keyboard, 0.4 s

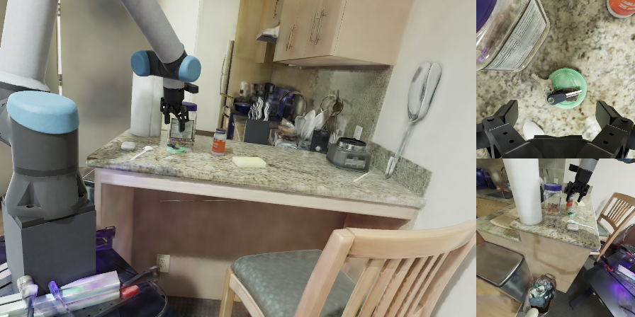R -210 245 1108, 5 98 20, 75 9 -66, 85. Camera 346, 4 29 96, 99 -15 0

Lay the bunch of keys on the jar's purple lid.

> a3 f3 w3 q1
